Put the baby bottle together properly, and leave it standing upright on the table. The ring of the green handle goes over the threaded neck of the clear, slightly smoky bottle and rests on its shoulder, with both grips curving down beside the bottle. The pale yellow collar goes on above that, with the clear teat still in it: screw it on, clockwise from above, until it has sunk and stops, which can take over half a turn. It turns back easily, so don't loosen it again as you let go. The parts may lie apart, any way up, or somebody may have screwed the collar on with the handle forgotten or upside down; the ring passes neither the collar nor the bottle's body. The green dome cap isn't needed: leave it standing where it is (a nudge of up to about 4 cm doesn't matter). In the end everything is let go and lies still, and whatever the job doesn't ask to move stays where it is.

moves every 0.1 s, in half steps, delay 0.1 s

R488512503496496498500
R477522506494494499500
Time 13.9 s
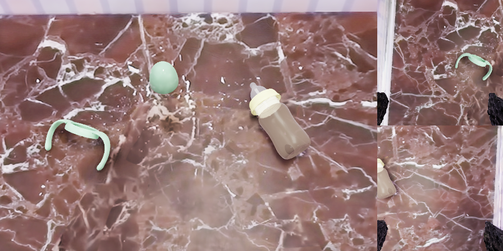C565 R589622321499589546600502499094 L411619322501588547600500499094

R449552515485486495500
R428574525477480494500
R415594533473476491500
R413600537471478489500
R413600537473478487500
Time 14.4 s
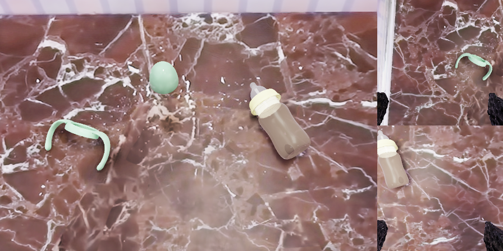C565 R574635324493594532599502516094 L411619322501588547600500499094

R415598537473480487500
R413598537473478487500
R413600535473478487500
R413596533475476486500
R413584535477476488500
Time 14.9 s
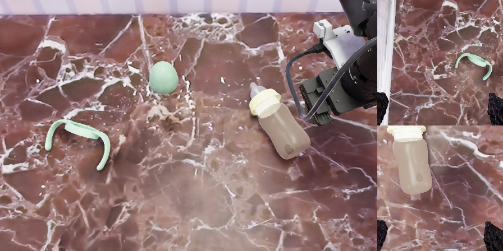C565 R554658330495600508594502535094 L411619322501588547600500499094

R433554533485482489500
R452534525491488493500
R481510510495494494500
R496496504497498494500
R500492502
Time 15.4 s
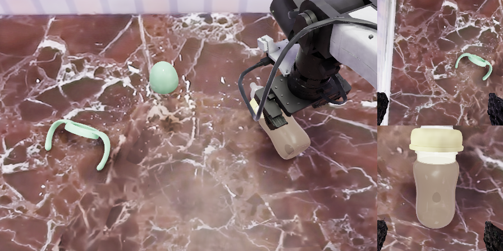C565 R542670334497600498589503545094 L411619322501588547600500499094

R502494500
R504498496495498494500
R504498496495498494500
R503498494495498494500
R505498489495500494500
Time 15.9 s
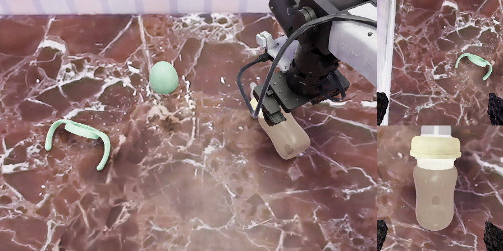C565 R541669336497600500589503545094 L411619322501588547600500499094

R505498489
R505500491
R504500496
hold
hold
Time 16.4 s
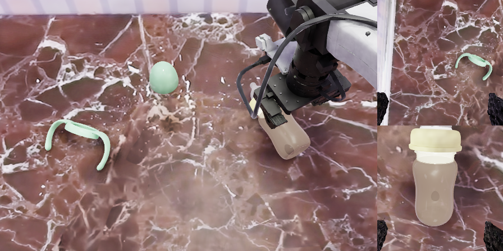C565 R542669335500600498589501545094 L411619322501588547600500499094

hold
R498508502502500502500
R496516504504500504500
R494540501504500504500
R492564499505502506500
R490572501507502505500
R485570510511500507500
R483558516513500509500
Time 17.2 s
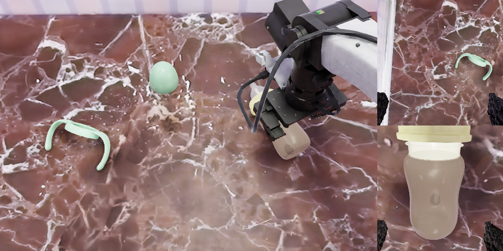C565 R543678332501600495590501544094 L411619322501588547600500499094

R486552518511500509500
R488540517509500507500
R487532513507500507500
R493524507505500506500
R500520500502500502500
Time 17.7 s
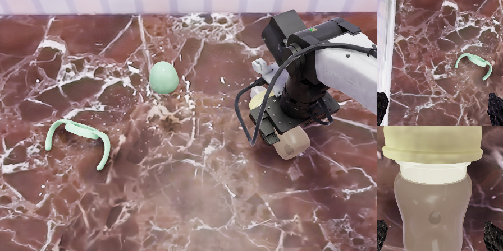C565 R542685334499600499590501544094 L411619322501588547600500499094

R500516498
R498514498
R498514500
R498514500
R498514500500500502493
R498514500500500502493
R500512500500500502486
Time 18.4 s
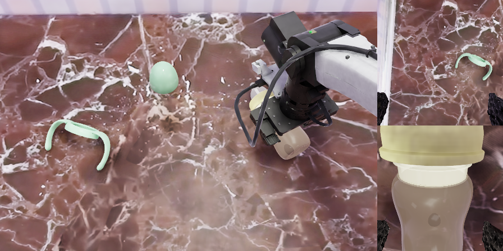C565 R542686334499600499590501544090 L411619322501588547600500499094

R498508500500500502486
R498504500500500502486
R498500500500500502486
R498500498500500502486
R500500498498500502486
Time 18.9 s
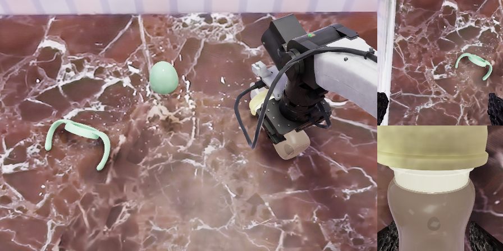C565 R542687334499600500590501544064 L411619322501588547600500499094

R500500498498500502486
R500498500500500502486
R500498500500500500486
R500498500500500500493
R500498500500500500493
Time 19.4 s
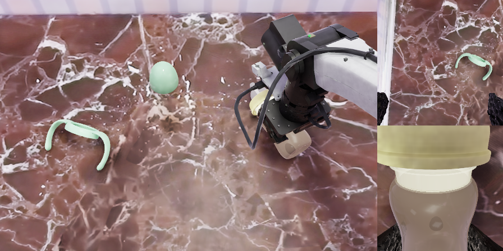C565 R542687334499600500590501544059 L411619322501588547600500499094

R500498500500500500493
hold
R500488500
R500478500
R498448498
R496420496504500502490
R463416490527504509490
R434420480550508517490
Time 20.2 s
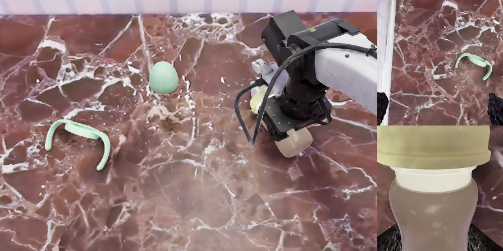C565 R542684334499600500590501544059 L411619322501588547600500499094

R405436471569510523490
R390452487581514528490
R389464511590522531490 L516506498498504500500
R388464527596526535490 L530512497494506501500
R385452534600530540490 L569526491488514501500
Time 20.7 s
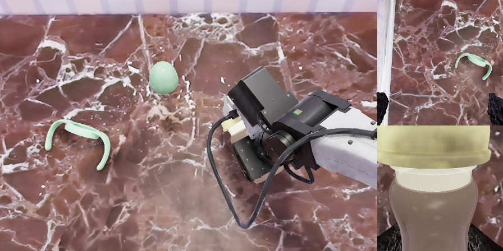C565 R525682319490595529589496545059 L413619322502588547600500497094

R379436536605530546490 L597538484484518504500
R376434530604530552490 L616548478478520504500
R384438522600530552490 L618550476477518506500
R389442517598532551490 L616550476477516508500
R394446509596532551490 L616556476473514509500
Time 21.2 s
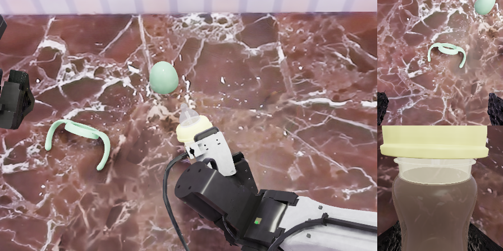C565 R503681317479563574593489536059 L437626320510592537597500475094

R401448498594530551490 L614558475473514511500
R408448489591530549490 L614556475473514511500
R435460490571526543490 L616550474475516511500
R453468491552520537490 L618540478477516508500
R479480494531512529490 L608542477477516508500
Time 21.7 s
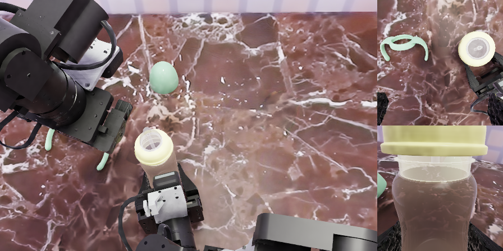C565 R483682315480513597598494521059 L465640316509598518590499457094

R494490497518508520490 L598548474475516511500
R498494498511506513490 L562554478477508510500
R498496498507506509490 L535556486479502510500
R496498498505504506490 L505540489483496510500
R498500498 L493530491487496509500
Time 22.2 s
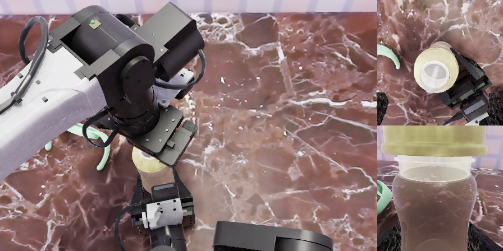C565 R482682315482502598598501518058 L481651315503600506585501447094

R496498500 L491518489490496505500
R496498498 L491512489492496505500
L493508491492496503500
L493506491492496503500
L493506491492496503500
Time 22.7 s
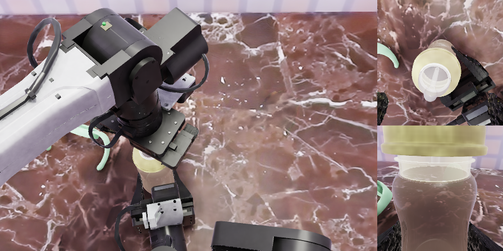C565 R482683315482502598598501518058 L481654314501600503585501448094

L493506491492496503500
L495506492494496503500
L495504492494498503500
L493502493
L493502493
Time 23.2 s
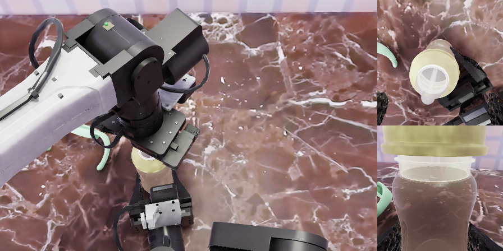C565 R481683315483501599599501517058 L481654314501600502586501449094

L493500495
L493500495
L493500495
L496500496
hold
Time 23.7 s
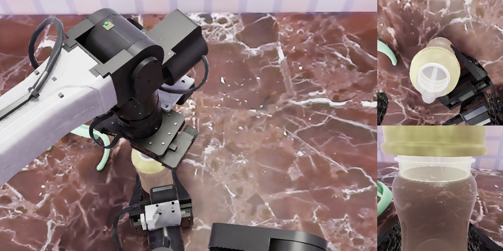C565 R481683315483501599599501517058 L481654313500600501586501449094

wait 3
L503506506500500498500
L503512510502500496500
L505530512
L510542515501500494500
L516542519505502491500
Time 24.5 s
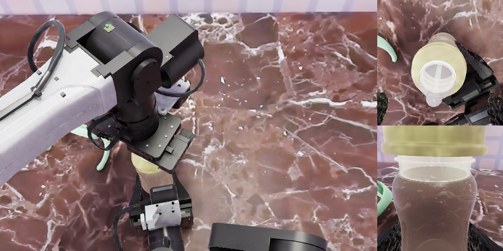C565 R481683315483501599599501517058 L479658313497600498587501450094

L520536524507502489500
L522526524509504489500
L524518522509504489500
L520510518509504491500
L516504515508504495500
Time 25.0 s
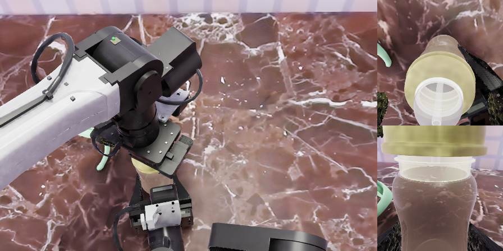C565 R481683315483501599599501517058 L479664313498600497587500451094

L515502513508504495500
L515500513508504495500
L513500513508504495500
L514500515508504495500
L513500513508504495493
L513500513506504495493
L509500509506504497486
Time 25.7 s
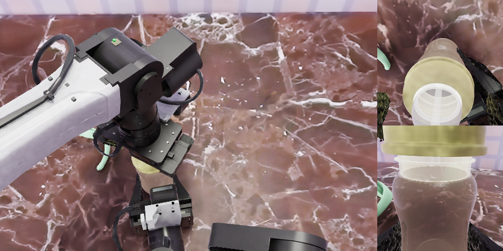C565 R481683315483501599599501517058 L480664314499600498587500451089

L507500505504504498486
L504500504502504500486
L500500500500502500486
L500500498500502500486
L500500498500500500486
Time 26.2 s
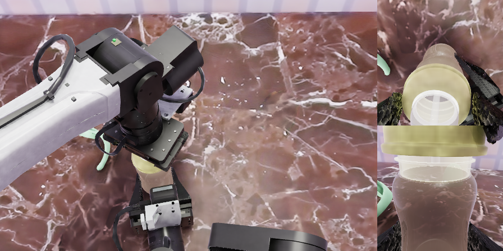C565 R481683315483501599599501517058 L481664315501600500586499450064

L500500498500500500486
L498500498500500500486
L498500498500500500493
L498500498500500500493
L498500498500500500493
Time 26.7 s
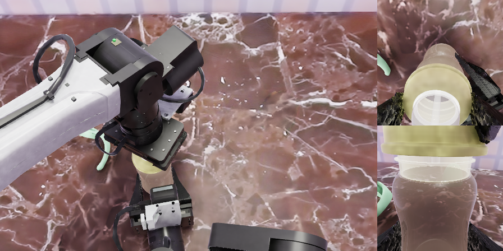C565 R481683315483501599599501517058 L480664315501600500586499449061

hold
L498496498
L498492498
L498492498498458500490
L500492498498416500490
L500492498498380500490
L500492500496360498490
L500492500496350498490
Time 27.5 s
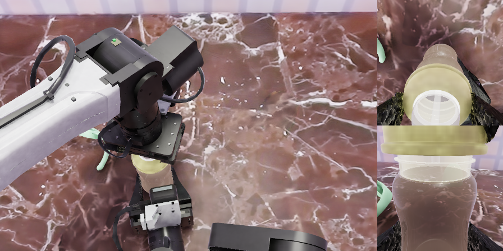C565 R481683315483501599599501517058 L480664315501600500598499481061

L500494500496344498490
L502492500498340498490
L504494502498338498490
L502488500498380498490
L500482500498422500490
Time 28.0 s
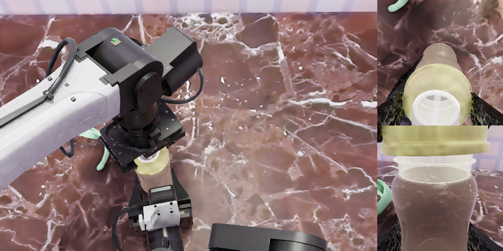C565 R481683314483501599599499517058 L480664314500600499578500562061

L504468502500458498490
L506454503502474498490
L504458504502484498490
L502468502500488500490
R502502502499500492490 L500480502500492500490
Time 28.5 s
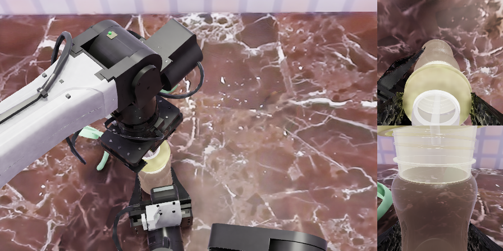C565 R481682314483501599598504517058 L481661314502600499562499578061

R502502502499500492490 L500482502500492500490
R502504502499500492490 L500484502500494500490
R502504500499500492490 L500484502500494500490
R502504500499500492490 L500486502
R502502500499500492490 L498494498
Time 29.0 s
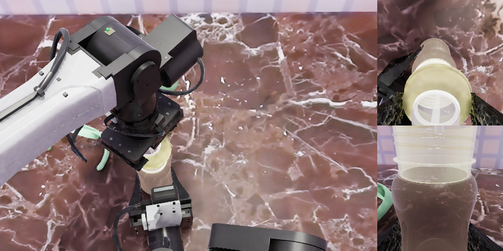C565 R481682314483501599598504517058 L482659315503600501561498580061

R502502500499500494490 L493500495
L493504495
L496502496
hold
hold
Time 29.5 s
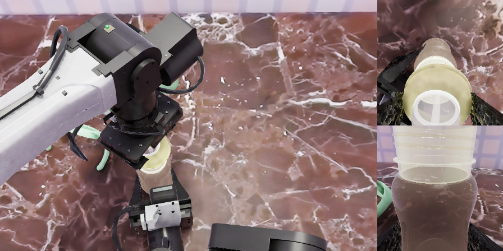C565 R481683314483501599599502517058 L481658314502600500560499580061

hold
hold
hold
L500494498
L498486496498500502490
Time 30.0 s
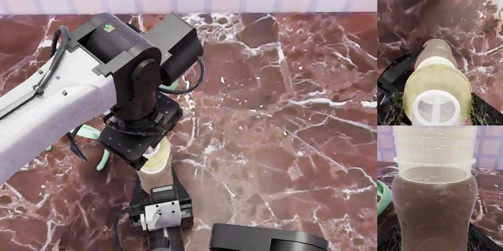C565 R481683314483501599599501517058 L481658314502600500560499580061

L467478495498490502490
L439472494500480502490
L400486484500466500490
L371496473504454500490
L362514468506450497490
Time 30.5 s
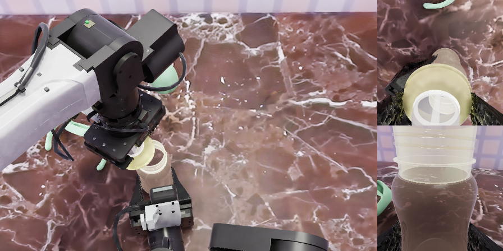C565 R481683314483501599599501517058 L472658313499600496551504586061

L375530474512450495490
L387554491514454495490
L394568503516456496490
L400580508516460496490
L404586510518462496490
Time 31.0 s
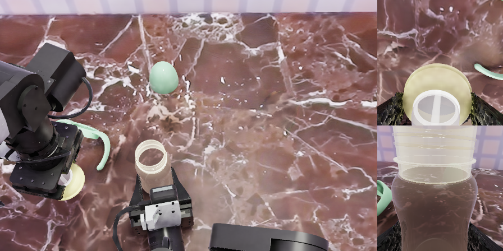C565 R481683314483501599599501517058 L444667304499600492519508598061

L410590505522464498490
L414592501524468500490
L443572510526482499490
L468554523524494502490
L487538535524502504490
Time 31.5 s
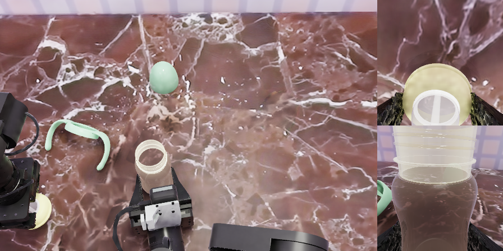C565 R481683314483501599599501517058 L427686298501600492493508599061

L491536533520504504490
L492534521514504503490
L493530513510504503490
L493520511508504503490
L491512511508504503490
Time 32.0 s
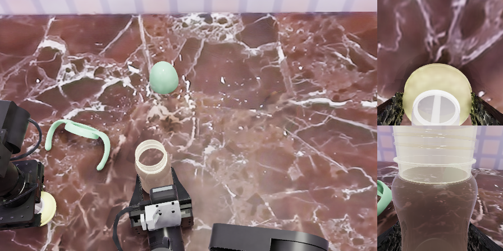C565 R481683314483501599599501517058 L428691300502600497493503600061

L491508509506504503490
L491508507506504503490
L491508507506504503490
L491508507506504503490
L492506505506502503490
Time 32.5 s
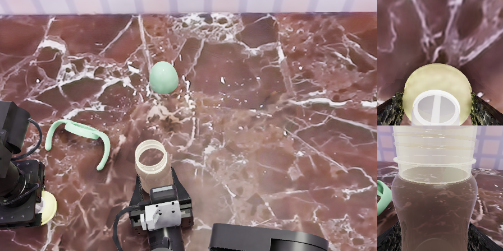C565 R481683314483501599599501517058 L428692301502600498494502600061

L492504505504502504490
L492506503
L492504503504502504519
L492504503504502504519
L492504503504500504514
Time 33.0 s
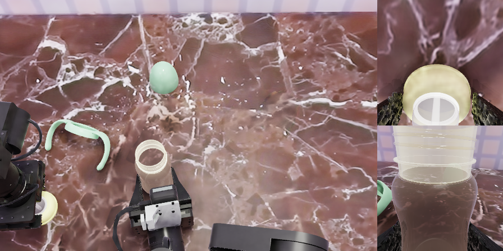C565 R481683314483501599599501517058 L427692301502600499495501600072

L496498504
L500496504
L500496502
L502484500
L502474500
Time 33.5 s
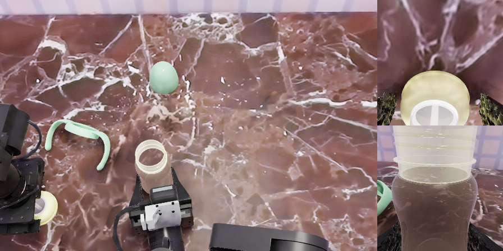C565 R481683314483501599599501517058 L426693301500600501495499600079

L502444500
L502420498498502500500
L501410508505524508493
L499418508509548513493
L497440506512566521486
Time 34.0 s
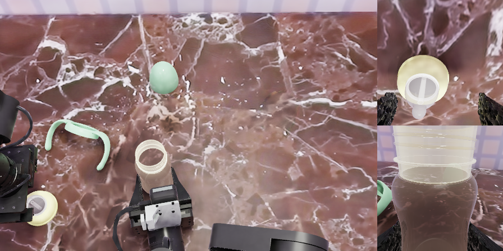C565 R481683314483501599599501517058 L426682305499600508499492600075

L499452510514576523486
L498456520519580524486
L499456528523582526486
L500460536527584525491
L502464542529586525500
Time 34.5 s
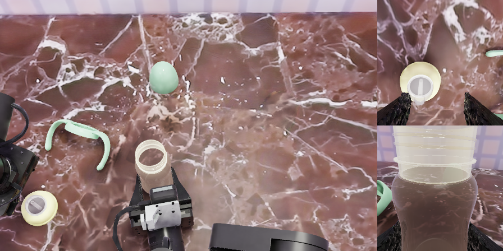C565 R481683314483501599599501517058 L425675307493598521543484589050

L505474546531586525500
L505484548531586525500
L507488550533588525500
L506488556534588523500
L512490559536588521500
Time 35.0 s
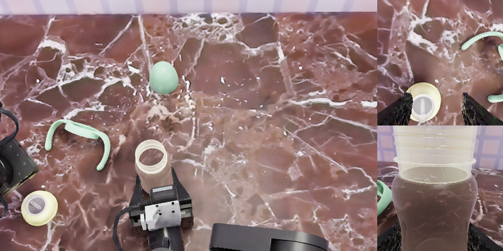C565 R481683314483501599599501517058 L423673312493592538583484554048

L520492562538592518500
L526496564540594516500
L527494566542596516500
L529494567544596514500
L531494567544598516500
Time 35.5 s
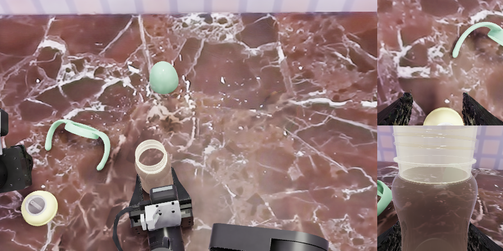C565 R481683314483501599599501517058 L421677317503586551599492507048

L537506573542596514500
L542514574542592514500
L541510570537570506500
L541502564532548501500
L533484551528530497500
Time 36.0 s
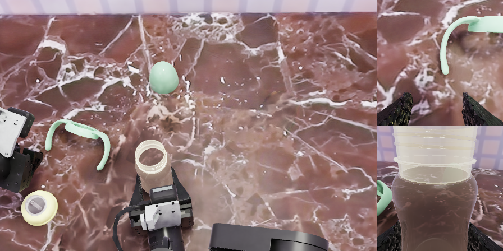C565 R481683314483501599599501517058 L423684325520581554592503462048

L528478539523520494500
L527478527517516492500
L526484521513514491500
L526486518511512491500
L526486518511512489500
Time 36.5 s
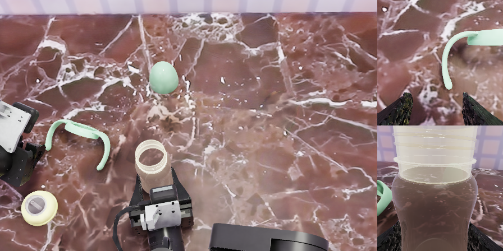C565 R481683314483501599599501517058 L423683329522578559590507456048

L521488514509510491500
L517492508505508493500
L511496505504504496500
L506498501
L504500500
